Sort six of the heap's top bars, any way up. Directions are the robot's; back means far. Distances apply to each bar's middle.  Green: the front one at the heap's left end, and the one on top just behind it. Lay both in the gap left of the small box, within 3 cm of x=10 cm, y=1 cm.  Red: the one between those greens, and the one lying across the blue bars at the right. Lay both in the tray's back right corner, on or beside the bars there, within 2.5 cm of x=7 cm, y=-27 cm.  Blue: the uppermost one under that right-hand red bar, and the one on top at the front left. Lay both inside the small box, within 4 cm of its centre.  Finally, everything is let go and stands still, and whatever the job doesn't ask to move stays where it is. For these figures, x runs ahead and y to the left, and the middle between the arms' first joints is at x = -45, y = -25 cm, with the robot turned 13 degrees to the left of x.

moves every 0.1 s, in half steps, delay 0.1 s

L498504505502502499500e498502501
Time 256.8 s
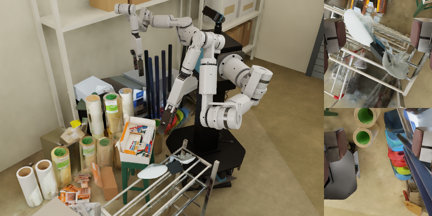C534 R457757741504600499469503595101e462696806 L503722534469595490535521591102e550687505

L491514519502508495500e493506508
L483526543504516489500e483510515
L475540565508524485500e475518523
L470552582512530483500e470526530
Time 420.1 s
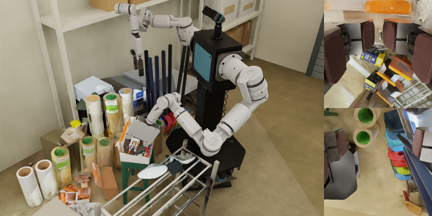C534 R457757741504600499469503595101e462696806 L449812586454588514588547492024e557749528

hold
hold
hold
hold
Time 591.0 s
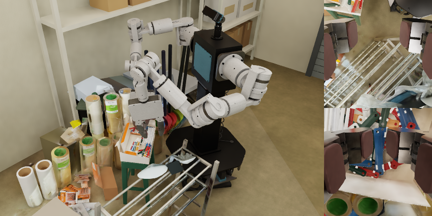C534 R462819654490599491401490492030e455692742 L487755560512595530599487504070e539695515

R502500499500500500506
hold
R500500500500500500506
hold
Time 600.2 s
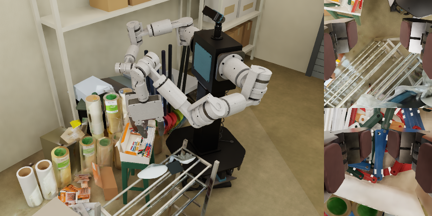C534 R462822653503599490401502484031e455698745 L487755560512595530599487504071e539695515

hold
R500500500500500500506
hold
R500500500500500500505
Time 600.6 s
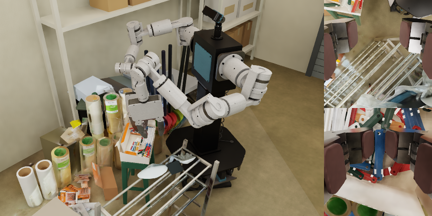C534 R462822653503599490401502484028e455698745 L487755560512595530599487504070e539695515

R500500500500500500505
hold
R500500500500500500506
hold
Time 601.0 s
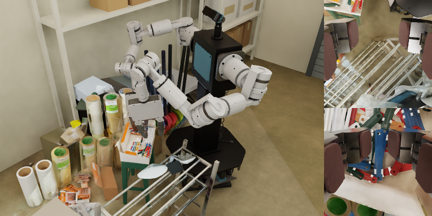C534 R462822653503599490401502484034e455698745 L487755560512595530599487504069e539695515

hold
R500500500500500500506
hold
hold
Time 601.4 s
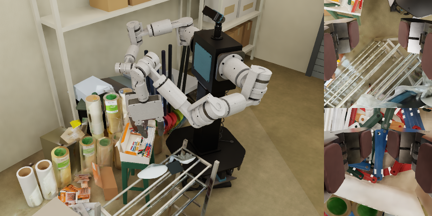C534 R462822653503599490401502484028e455698745 L487755560512595530599487504070e539695515

R500500500500500500507
hold
hold
R500500500500500500508
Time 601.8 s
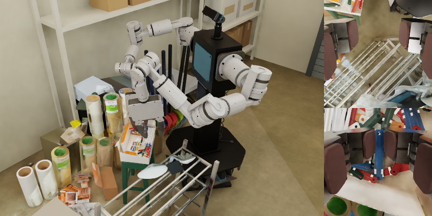C534 R462823653503599490401502484028e455698745 L487755560512595530599487504072e539695515

hold
hold
R500500500500500500508 L500500500500500500505
hold
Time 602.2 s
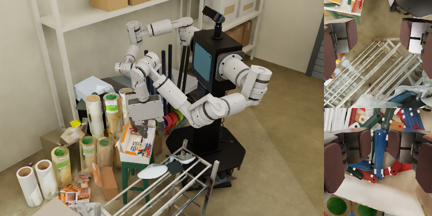C534 R462823653503599490401502485033e455698745 L487755560512595530599487504073e539695515

hold
R500500500500500500507
hold
hold
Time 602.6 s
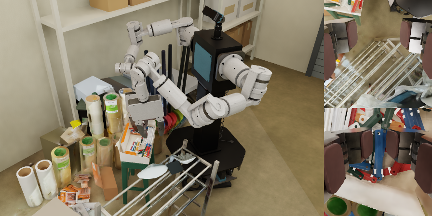C534 R462823653503599490401502485028e455698745 L487755560512595530599487504072e539695515

R500500500500500500507
hold
hold
R500500500500500500505
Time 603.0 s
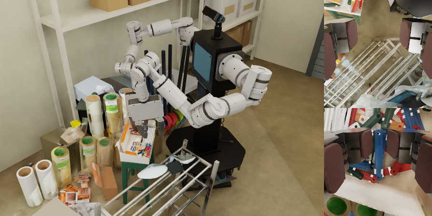C534 R462823653503599490401502485032e455698745 L487755560512595530599487504070e539695515

hold
R500500500500500500506
hold
hold
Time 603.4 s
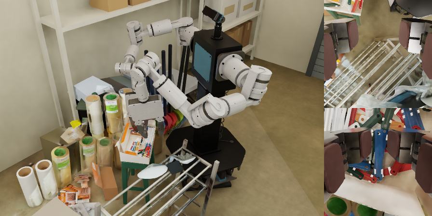C534 R462823653503599490401502485028e455698745 L487755560512595530599487504070e539695515

R500500500500500500508
hold
hold
R498500501500500500508
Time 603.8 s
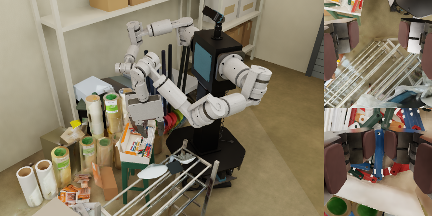C534 R462823653503599490401502485029e455698745 L487755560512595530599487504070e539695515

hold
hold
R500500500500500500506
hold
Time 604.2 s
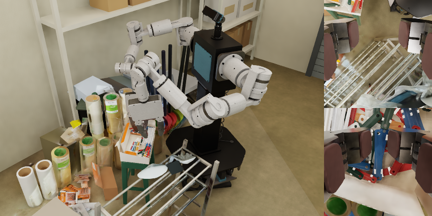C534 R462823653503599490401502484030e455698745 L487755560512595530599487504071e539695515

hold
hold
hold
R502502499502500499505
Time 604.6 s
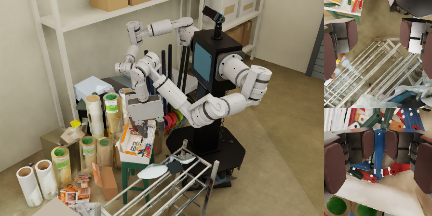C534 R462823653503599490401502484028e455698745 L487755560512595530599487504073e539695515

R500500500500500500505
hold
R501500502500500500505
hold
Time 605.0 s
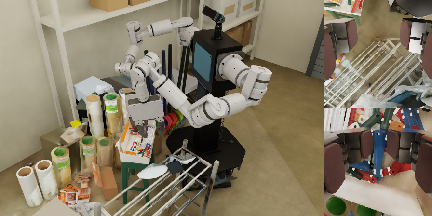C534 R462823653503599490401502484032e455698745 L487755560512595530599487504073e539695515

hold
R500500500500500500505
hold
hold
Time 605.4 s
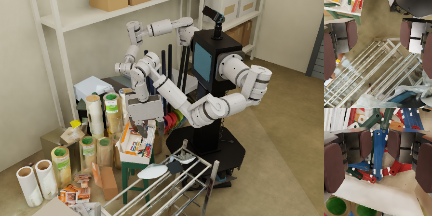C534 R462823653503599490401502484029e455698745 L487755560512595530599487504072e539695515

R500500500500500500506
hold
hold
R500500500500500500507
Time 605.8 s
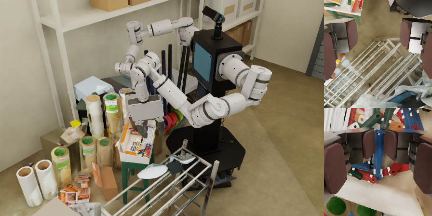C534 R462823653503599490401502484029e455698745 L487755560512595530599487504071e539695515

hold
hold
R500500500500500500507
R500502500
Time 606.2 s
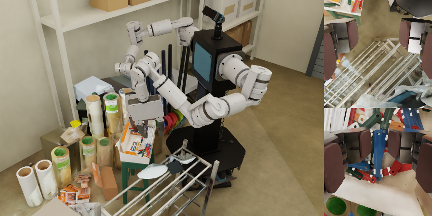C534 R462823653503599490401502484033e455698745 L487755560512595530599487504070e539695515

R500504500
R500504500500500500508
R498506501
R500506500
